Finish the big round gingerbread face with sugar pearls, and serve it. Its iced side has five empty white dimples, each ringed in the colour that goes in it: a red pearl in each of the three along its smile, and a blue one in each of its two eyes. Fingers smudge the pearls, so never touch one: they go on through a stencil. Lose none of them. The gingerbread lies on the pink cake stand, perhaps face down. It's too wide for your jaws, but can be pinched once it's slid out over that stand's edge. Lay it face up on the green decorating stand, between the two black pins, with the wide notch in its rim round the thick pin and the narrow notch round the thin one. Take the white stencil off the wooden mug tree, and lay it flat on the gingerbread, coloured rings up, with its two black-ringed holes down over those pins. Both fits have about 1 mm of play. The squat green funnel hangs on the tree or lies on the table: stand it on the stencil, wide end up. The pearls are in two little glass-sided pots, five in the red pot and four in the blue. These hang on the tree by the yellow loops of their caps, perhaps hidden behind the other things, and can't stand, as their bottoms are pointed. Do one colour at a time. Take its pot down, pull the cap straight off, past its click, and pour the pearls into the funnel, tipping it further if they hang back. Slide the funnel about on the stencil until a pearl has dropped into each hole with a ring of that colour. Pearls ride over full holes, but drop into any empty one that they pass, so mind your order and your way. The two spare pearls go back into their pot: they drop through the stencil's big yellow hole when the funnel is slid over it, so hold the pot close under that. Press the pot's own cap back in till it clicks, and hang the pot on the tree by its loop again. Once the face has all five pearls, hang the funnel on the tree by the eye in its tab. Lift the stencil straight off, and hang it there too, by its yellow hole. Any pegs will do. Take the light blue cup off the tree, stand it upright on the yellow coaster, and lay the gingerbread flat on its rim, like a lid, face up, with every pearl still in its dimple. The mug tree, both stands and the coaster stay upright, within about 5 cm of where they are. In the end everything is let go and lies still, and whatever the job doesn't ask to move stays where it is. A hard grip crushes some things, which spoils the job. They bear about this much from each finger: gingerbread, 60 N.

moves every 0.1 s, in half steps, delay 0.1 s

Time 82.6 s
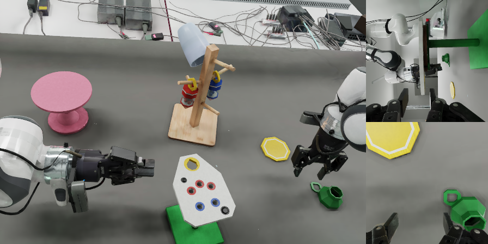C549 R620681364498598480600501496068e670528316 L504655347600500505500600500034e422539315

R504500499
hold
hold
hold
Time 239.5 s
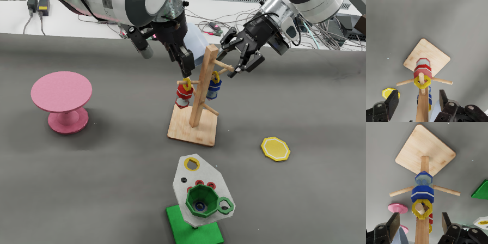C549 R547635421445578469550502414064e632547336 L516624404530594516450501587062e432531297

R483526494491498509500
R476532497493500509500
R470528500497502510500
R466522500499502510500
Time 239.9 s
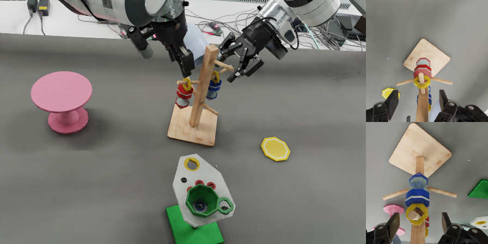C549 R547638418445576466551498414064e631549337 L516624404530594516450501587062e432531297

R467516504501502510500
R469514506501502510500
R474508511503502510500
R476506513503502510500
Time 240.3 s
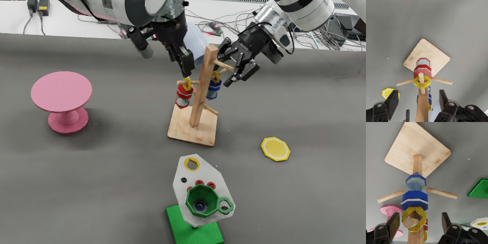C549 R545641417446576464552497415064e630550337 L516624404530594516450501587062e432531297

R480502514503502510500
R480502514503502510500
R480500514503502510500
R482502514503502510500
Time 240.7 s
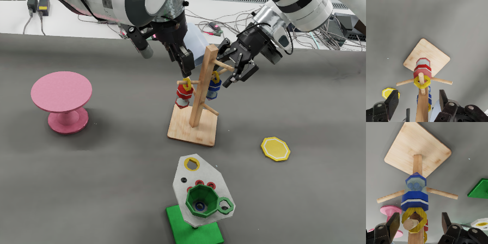C549 R545641417445576464552497415064e629550338 L516624404530594516450501587062e432531297

R486504512503502508500
R491504509503502506500
R495502505501500504460
R498498502502500502460
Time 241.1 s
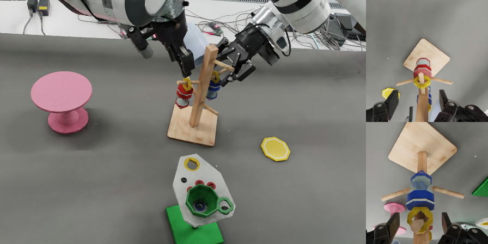C549 R543642418442574465551499414064e629551338 L516624404530594516450501587062e432531297

R500496500500500500460
R500496500500500500460
R500496498500500500462
R500498498500500500462
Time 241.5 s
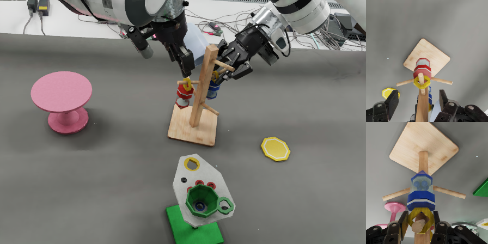C549 R543642418442574466551500414038e629551338 L516624404530594516450501587062e432531297

R500498498500500500462
hold
hold
hold
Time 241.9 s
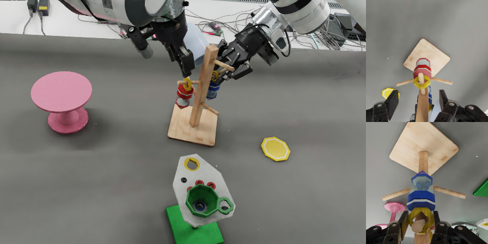C549 R542642418442574466551500414038e629551338 L516624404530594516450501587062e432531297

hold
R504490501
R508482501
R517478506
R527476510
R537476511
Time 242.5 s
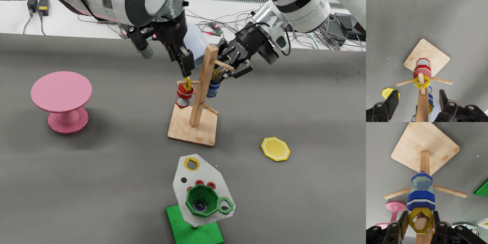C549 R542641419441574466551501414038e629551338 L516624404530594516450501587062e432531297

R543476512
R547478510
R549476510
R549476508
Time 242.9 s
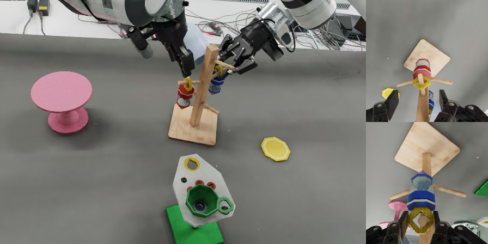C549 R545639422440573467550501413038e630551339 L516624404530594516450501587062e432531297

R549476508
R550476506499496496490
R552476507499496496490
R552476507501494494490
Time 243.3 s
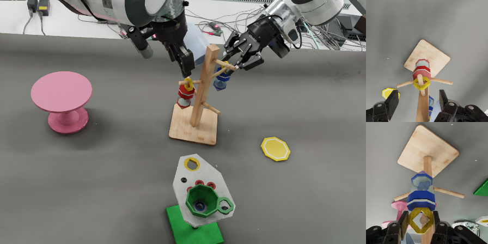C549 R551637425439572467549501413038e632550341 L516624404530594516450501587062e432531297

R550478504501494494490
R544480500499494494490
R539482497499494494490
R537484497499494494490
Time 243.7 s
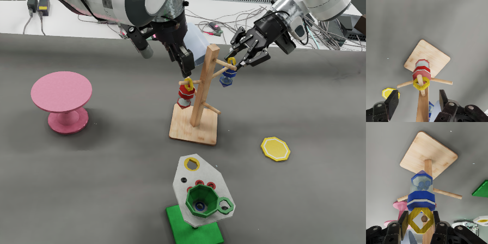C549 R554635428439572467549502413038e634549341 L516624404530594516450501587062e432531297

R537486497499494494490
R537488495499494494490
R539488495499494494490
R537490493499494494490
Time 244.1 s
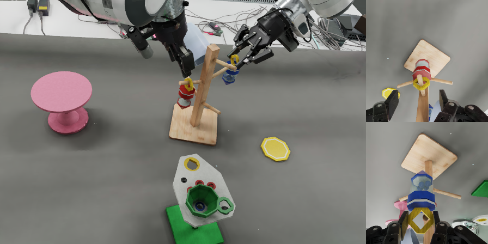C549 R557633430439572467549502413038e634549342 L516624404530594516450501587062e432531297

R532490490499494494490
R526492487499494494490
R524492487499494494490
R522494485499494494490
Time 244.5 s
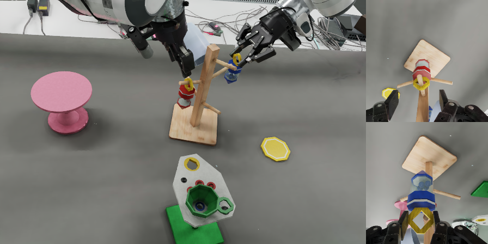C549 R558633430439572468549502413038e635549342 L516624404530594516450501587062e432531297

R522494485499494494490
R520494488499496494490
R513494492
R507498495
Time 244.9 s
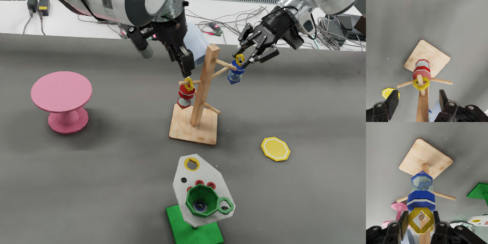C549 R560632429441573466551501414038e636549342 L516624404530594516450501587062e432531297

R501502496
R499504496
R499504496
R499504496
R498504498
R498504498
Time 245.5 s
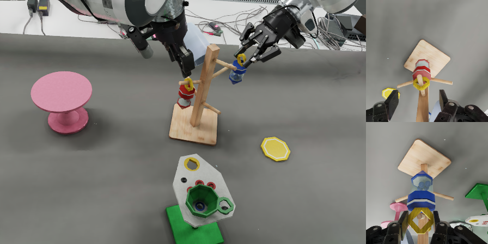C549 R561632429442574465552501414038e636548342 L516624404530594516450501587062e432531297

hold
hold
hold
hold
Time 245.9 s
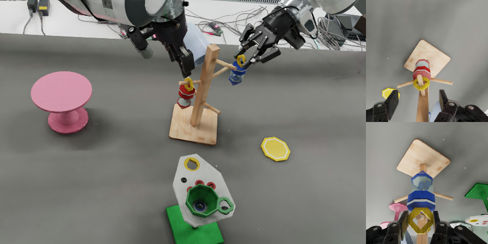C549 R561632428442574465552500414038e636548342 L516624404530594516450501587062e432531297

hold
R509498489 L499494494501506490500
R518496474 L499486490502510482500
R536488442500498502490 L497474477504518468500
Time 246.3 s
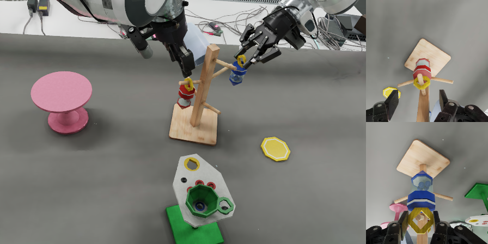C549 R562632428442574465551499414038e636547341 L517624404533593516452502587062e432531296

R551478416 L490462466505524458500
R549454387499494506490 L486454450509528449500
R539432368499490508490 L482454437511530445500
R518410359501486510490 L482462421513530443500
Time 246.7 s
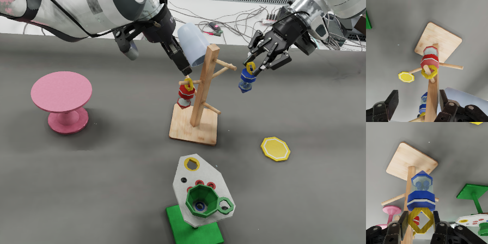C549 R568631418445575464552497415038e642541334 L517620402557582512465510593062e429529294

R500396361501486510490 L484472405514532441500
R481394364499486508490 L491482396514530439500
R469398369499486508490 L498488395516530440500
R441418379499486506490 L511498399518528438500
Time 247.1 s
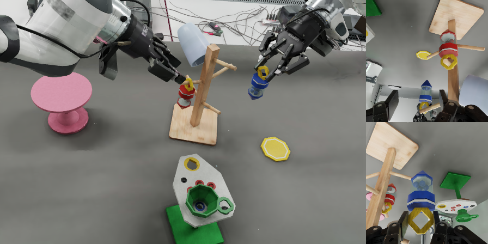C549 R568617398446573459559498419038e656532324 L516619391581558507484511598062e425527288

R418436386499486506490 L525504400520526436500
R391466405501486504490 L537508418517520446500
R375490421502488502490 L547510436514516453500
R371506441502490502490 L555508465508510469500
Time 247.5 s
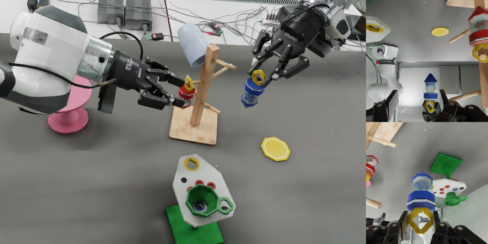C549 R557608380448571453565498424038e662529319 L519621376595532500499503600062e424527288

R366510458499492504490 L560506486503506480500
R380510480499494504490 L549500496499504490500
R394508494 L540490501499504492500
R423502506 L528486506501504494500
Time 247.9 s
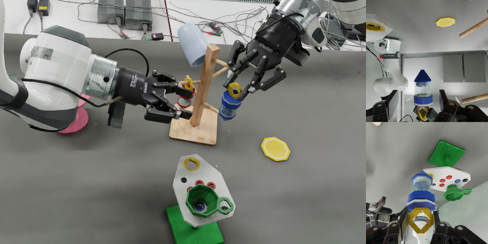C549 R542611370451572451569498428038e655530318 L524624372597524499501501600062e425528291

R446494511 L523486507501502494500
R462488511 L522488505
R468484510497502506490 L522490505
R477488509 L520492505
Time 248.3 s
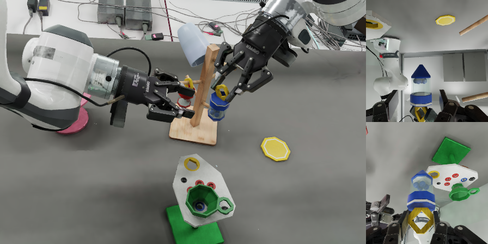C549 R537612370451572451570498428038e650532318 L525623373597523499501500600062e425528292

R485496508e492504511 L514496504
R493502505 L508498503
hold
hold
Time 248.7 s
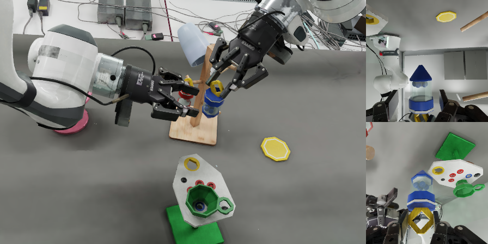C549 R534611371450571451569499428038e649533320 L527622373598521498502500600062e426529293

R503498496
R501496494
R501496494
R503498496
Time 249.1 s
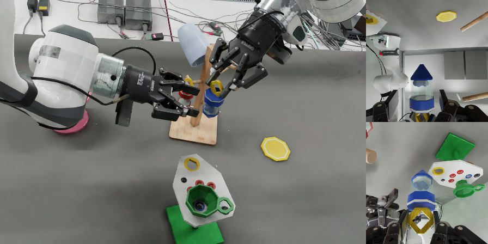C549 R534611372450571450569498428038e648533320 L527623374598521498502500600062e426529294

R504498499
R506498501
R506498501
R504498499
R504498497
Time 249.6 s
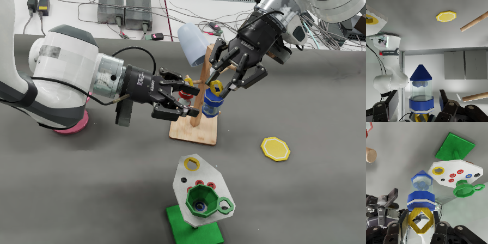C549 R534611371450571450569498428038e648533320 L527623374598521498502500600062e426529294

R504498497
R504498497
R504498499
R504500499
R504500499
R504502499
R504502499
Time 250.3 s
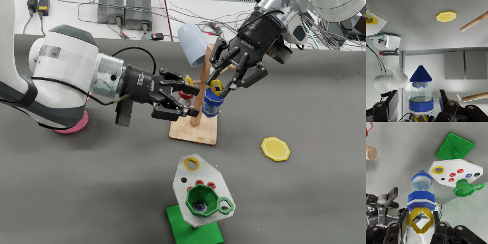C549 R534610371450571450569498428038e648533320 L527622374598521498502500600062e426529293

R504504499
R504504499
R504504499 L508500499
R504502499 L518502498500502500500
L528506500
L538508499
L544510502
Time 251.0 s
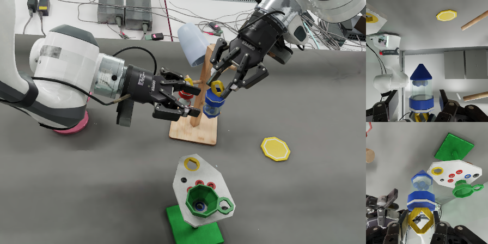C549 R534610371450571450569498428038e649533320 L528622373598521497503500600062e426529293

L546516504
L541522509
L537524511
L534528515
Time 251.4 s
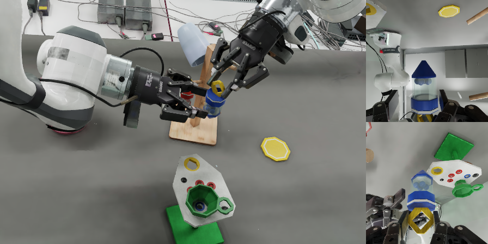C549 R534610371450571450569498428038e649533320 L532621372598520497503500600062e427529293

L534528515
L530528516
L526526516
L522526515
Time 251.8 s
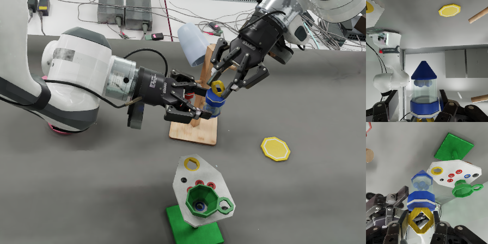C549 R534610371450571450569498428038e649533320 L534621371598520497503500600062e428529294

L518526514
L518524514
L517522512
L513516510
